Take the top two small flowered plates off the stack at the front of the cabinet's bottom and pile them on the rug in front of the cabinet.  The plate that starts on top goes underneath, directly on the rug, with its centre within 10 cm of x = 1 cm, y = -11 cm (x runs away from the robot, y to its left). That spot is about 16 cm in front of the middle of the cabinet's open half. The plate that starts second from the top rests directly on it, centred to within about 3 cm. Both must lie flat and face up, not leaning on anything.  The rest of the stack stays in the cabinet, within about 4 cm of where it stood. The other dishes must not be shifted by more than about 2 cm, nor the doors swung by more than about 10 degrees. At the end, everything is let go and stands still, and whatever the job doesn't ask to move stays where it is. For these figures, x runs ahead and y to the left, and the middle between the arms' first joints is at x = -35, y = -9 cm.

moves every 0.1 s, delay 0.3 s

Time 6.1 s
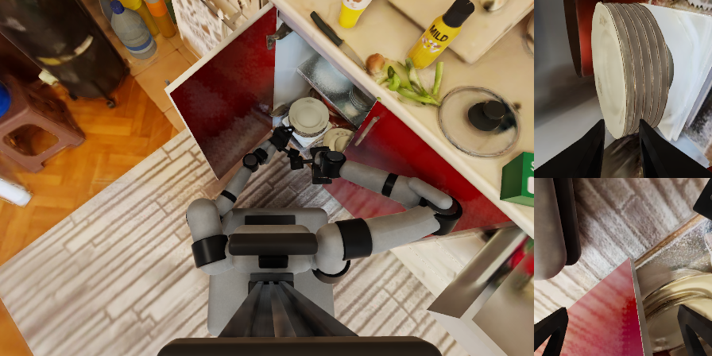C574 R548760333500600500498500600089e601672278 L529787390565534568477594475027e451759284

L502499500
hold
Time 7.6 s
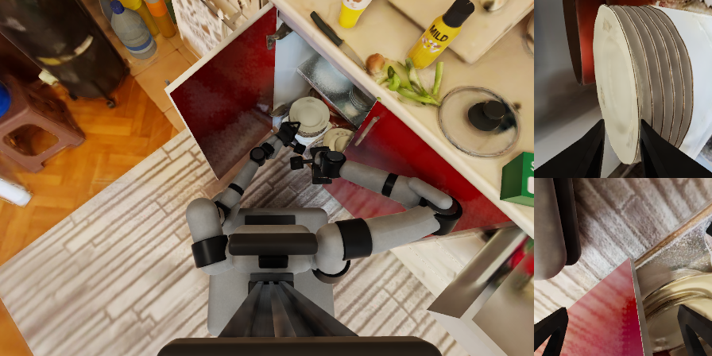C574 R548760333500600500498500600089e601672278 L536788396566534567477594475027e458756291

L502495505
L500495504
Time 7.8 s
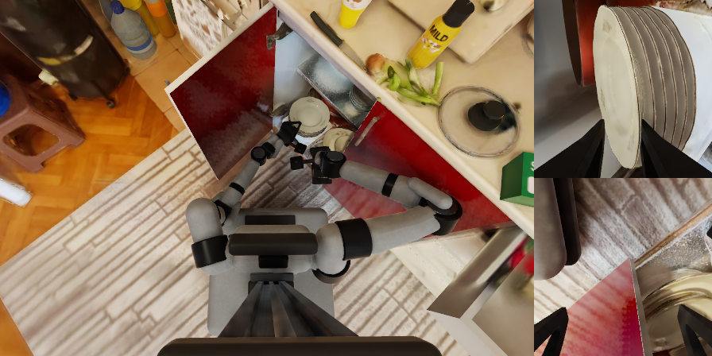C574 R548760333500600500498500600089e601672278 L537788396566535567476594475027e459756291

L499496503
L499496503
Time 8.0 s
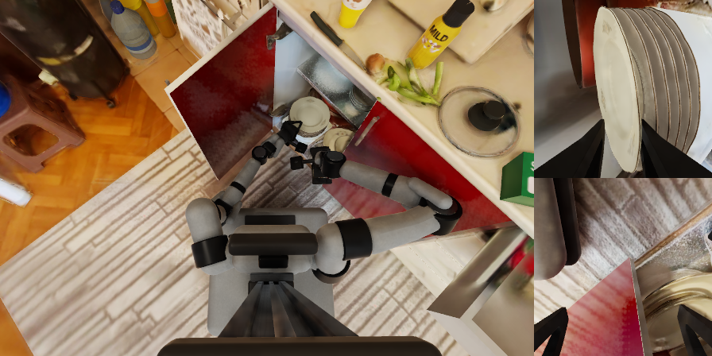C574 R548760333500600500498500600089e601672278 L538788397566535567476594475027e459755292

L499496503
L499497502
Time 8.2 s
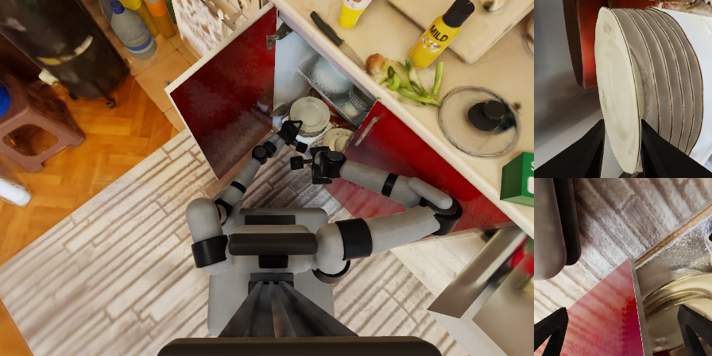C574 R548760333500600500498500600089e601672278 L538788397566534567476594475027e459755292

L500498502
hold
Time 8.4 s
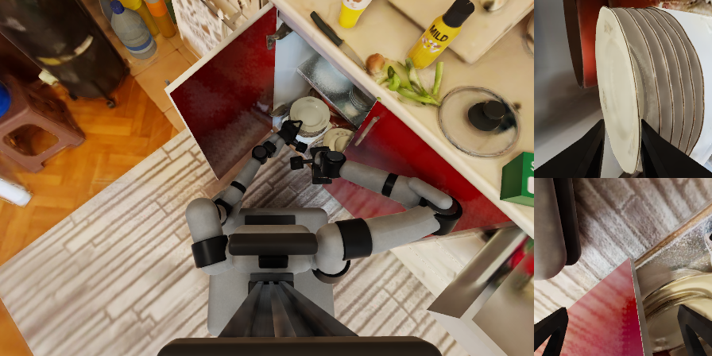C574 R548760333500600500498500600089e601672278 L538787397566534567477594475027e460755292

hold
hold
